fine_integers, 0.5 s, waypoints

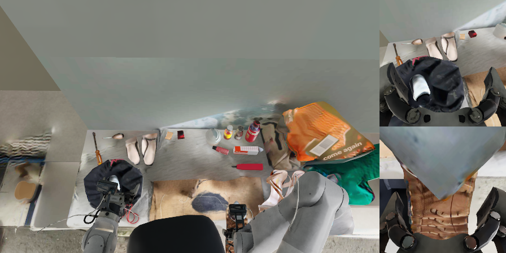R 210 -223 28, 29 0 -96, 4 -100 1, 122. L 358 247 208, 96 -12 -25, -13 -99 1, 126. Camera 59 -23 1281, 45 2 -89, 4 -100 0
21024,-22257,2780,31022,664,4666,12168,35753,24720,20816,24182,-1471,18676,12620

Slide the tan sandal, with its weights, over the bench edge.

21138,-21971,2887,31082,683,4680,12584,35753,24720,20816,24182,-1471,18676,12620
